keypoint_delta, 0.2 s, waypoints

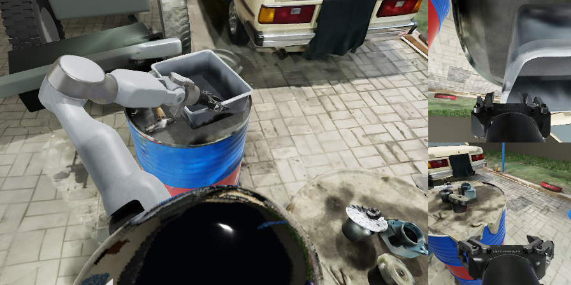R 505 698 -184, 47 57 67, 82 1 -58, 102. L 41 755 869, 63 62 47, -56 -6 82, 55. Camera 866, 0 75 66, 100 0 0

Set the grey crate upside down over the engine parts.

L512513511497499504502500497
